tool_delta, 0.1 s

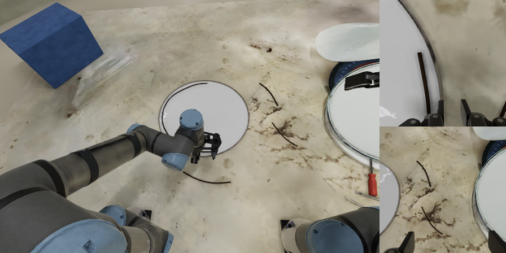R 429 442 350, 5 87 49, 100 -1 -10, 88. L -47 822 318, 0 100 -1, -18 -1 -98, 24. Camera 873, -9 86 50, 99 10 0

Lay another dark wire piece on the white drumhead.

L534577498500500506499
